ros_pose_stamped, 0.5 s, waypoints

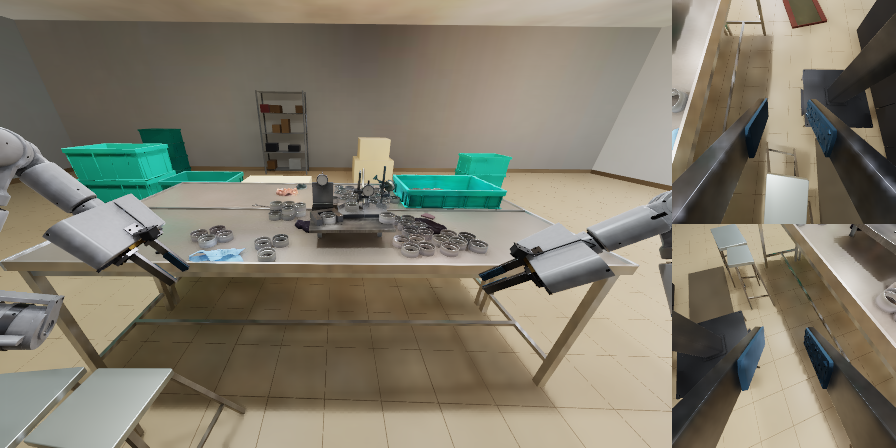R 467 -363 164, 26 65 -71, 93 -37 0, 40. L 451 346 203, 1 -62 -78, -100 -1 -1, 39. Base. Camera 48 1 512, 90 -1 -43, -1 -100 1
right_pose: {position: {x: 0.4670, y: -0.3634, z: 0.1640}, orientation: {x: -0.766, y: -0.519, z: -0.313, w: 0.213}}
right_gripper: {position: 0.0396}
left_pose: {position: {x: 0.4505, y: 0.3464, z: 0.2032}, orientation: {x: 0.668, y: -0.667, z: 0.237, w: 0.229}}
left_gripper: {position: 0.0387}
base: {forward: 0.0000, left: 0.0000, turn_left: 0.000}

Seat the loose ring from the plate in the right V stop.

right_pose: {position: {x: 0.4669, y: -0.3635, z: 0.1638}, orientation: {x: -0.767, y: -0.520, z: -0.311, w: 0.211}}
right_gripper: {position: 0.0385}
left_pose: {position: {x: 0.4507, y: 0.3464, z: 0.2033}, orientation: {x: 0.669, y: -0.666, z: 0.239, w: 0.227}}
base: {forward: 0.0257, left: 0.0003, turn_left: 0.003}
